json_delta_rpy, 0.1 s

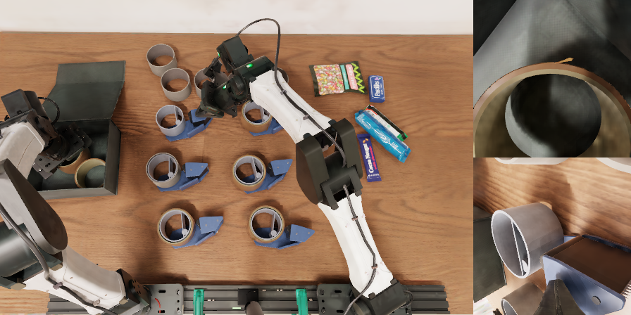R 453 126 64, -6 71 -70, 3 -70 -72, 0. L 345 458 47, 18 22 -96, 71 -71 -3, 86. Camera 77 38 777, 33 -1 -94, -1 -100 1

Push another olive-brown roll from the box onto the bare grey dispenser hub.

{"left": {"position": {"x": 1.4, "y": 1.3, "z": 15.6}, "rotation": {"roll": 0.1, "pitch": -0.1, "yaw": 0.0}, "grip": 0.72}}
